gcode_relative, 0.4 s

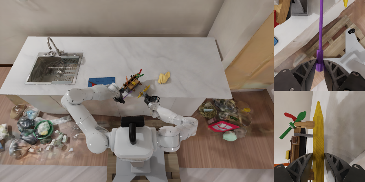R 515 -83 48, 88 43 -22, -15 -20 -97, 20. L 405 128 112, 13 -14 -98, -70 -71 1, 12. Camera -182 -29 1351, 48 1 -88, -2 -100 -2

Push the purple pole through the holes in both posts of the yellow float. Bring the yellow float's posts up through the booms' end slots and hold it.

T1 G91 G1 X4.9 Y37.0 Z-2.9 A4.5 B-3.3 C-1.0 S0.0
T2 G91 G1 X-0.3 Y-0.2 Z-0.4 A0.0 B0.0 C0.0 S0.0
